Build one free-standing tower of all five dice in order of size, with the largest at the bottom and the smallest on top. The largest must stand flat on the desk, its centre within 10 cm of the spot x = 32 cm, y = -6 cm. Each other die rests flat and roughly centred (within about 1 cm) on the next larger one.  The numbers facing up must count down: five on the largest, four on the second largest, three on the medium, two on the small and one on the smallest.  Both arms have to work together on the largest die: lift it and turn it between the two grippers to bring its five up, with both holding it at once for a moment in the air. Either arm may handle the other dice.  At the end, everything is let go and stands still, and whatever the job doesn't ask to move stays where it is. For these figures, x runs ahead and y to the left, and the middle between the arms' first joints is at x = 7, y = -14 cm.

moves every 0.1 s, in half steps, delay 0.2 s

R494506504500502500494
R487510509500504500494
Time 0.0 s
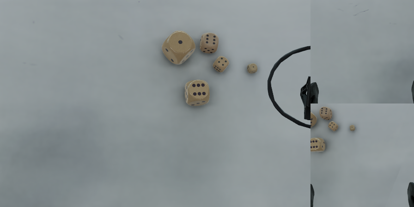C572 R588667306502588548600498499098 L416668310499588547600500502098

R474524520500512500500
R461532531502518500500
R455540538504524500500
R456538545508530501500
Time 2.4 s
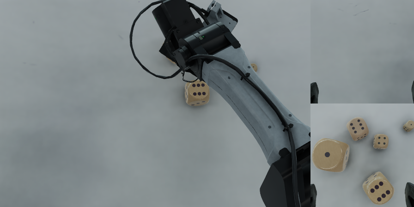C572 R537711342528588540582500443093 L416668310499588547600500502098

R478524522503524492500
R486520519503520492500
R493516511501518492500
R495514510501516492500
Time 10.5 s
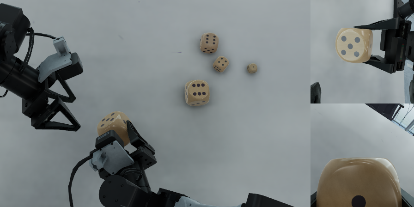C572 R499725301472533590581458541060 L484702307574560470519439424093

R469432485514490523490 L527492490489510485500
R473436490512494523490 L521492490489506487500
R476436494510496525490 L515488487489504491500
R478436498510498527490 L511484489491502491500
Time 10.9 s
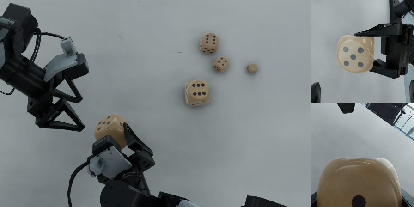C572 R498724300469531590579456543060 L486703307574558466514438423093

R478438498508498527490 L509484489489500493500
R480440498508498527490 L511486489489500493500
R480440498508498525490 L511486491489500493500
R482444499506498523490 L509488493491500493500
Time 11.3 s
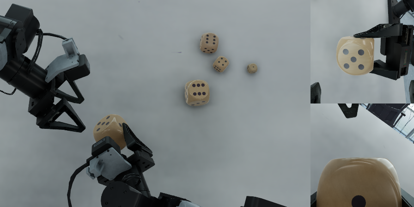C572 R498724300468530590579456543060 L487702307574557466512438423093

R486458499505500518490 L504492494494500496500
R490476499503500512490 L502496496
R494492502
R498498502
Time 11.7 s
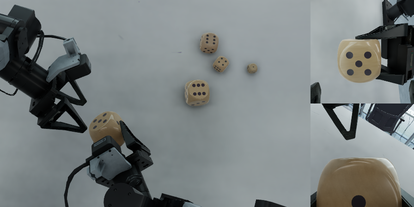C572 R496717299465524590582462542060 L488701306576554463510434425093

hold
hold
hold
L510514495
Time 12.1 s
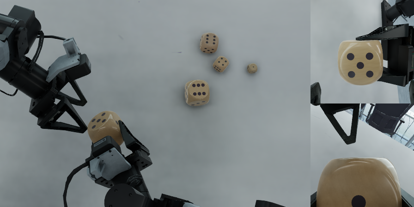C572 R495716299464523590583463542060 L488700306576553463510434426093

L521526492500500500500
L533536485
L542540481
L543536485
L543528489502494498500
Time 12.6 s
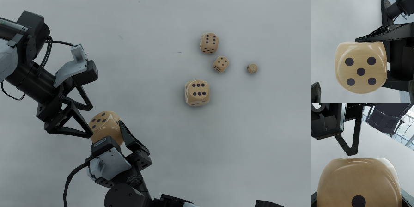C572 R495716299464523590583463542060 L491704303575553461509433426093

L537518495504492498500
L530510496504492496500
L522500502506494496500
L516490503506494496500
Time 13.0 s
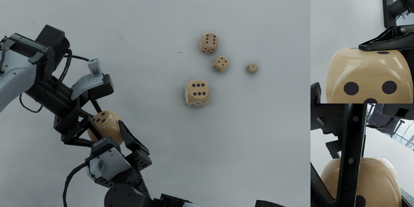C572 R495716299464523590583463542060 L498711299575553459509431428093

L507484507506494496500
L504484504506496496500
L500484502506496496500
L500484500506496498500
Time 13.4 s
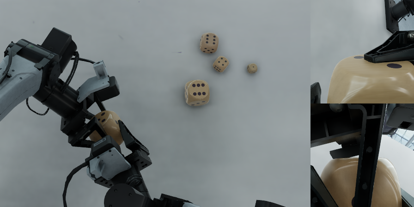C572 R495716299464523590583463542060 L500713300575553460510432428093

L498484500504496498460
L500484500504498498460
L500492502502498498460
L500500504502498500460
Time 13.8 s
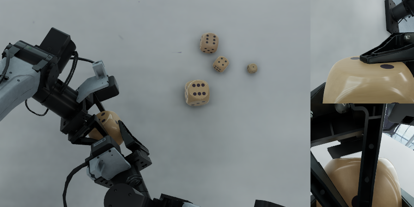C572 R495716300464523591583463542060 L500711299576553462510432427068

L498500504502498500460
L498498504502500500460
hold
hold
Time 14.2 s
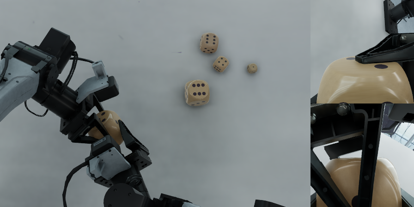C572 R495716300464523591583463542060 L500711299576552462510432427060

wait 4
R500502498500500498533
R500502498500500498533
R500502500500500498528
hold
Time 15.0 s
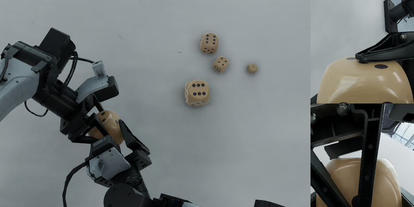C572 R495716300464523591583463542077 L500711299576553462510432427060

hold
hold
R503500490
R507496483
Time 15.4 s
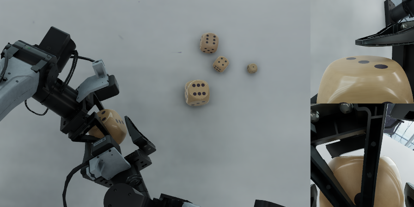C572 R495716300464523591583463542091 L501711300576553462510433426060

R515492465
R524484452
R538482449494502504500
R550484454488506501500
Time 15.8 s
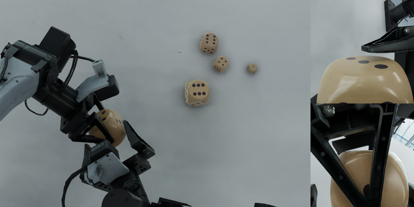C572 R494716296464523590582462543091 L501711300576553462510433426060

R564498481476514498500
R572514502464518493500
R572528524457520490489
R565530537450520492489
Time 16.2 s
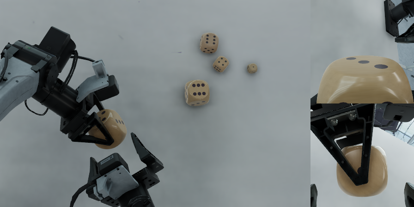C572 R499712290464528589583467544091 L500711300576553462510433426060

R561534539446518494493
R561538537442516493500
R569540540443520491500 L501504490500500504490
R579542543443522487500 L502506480497502508490
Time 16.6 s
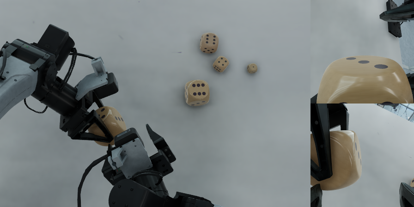C572 R506713296473547584587475542081 L500711302576554465511436424060

R587542545445524484500 L502510472503502516490
R588544547445526482500 L503512464508504525490
R589550545445526482500 L505514458516506531490
R572548532443520487500 L504516474527504534490
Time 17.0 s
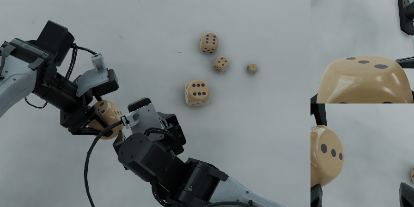C572 R513713303479568570591486540081 L500714304573561469514442420060

R555538518440514493500 L494526502537500539490
R547532518440512497500 L489538515541496541490
R549530516440512497500 L488542523543496542490
R551532512438510497500 L490542523545496542490
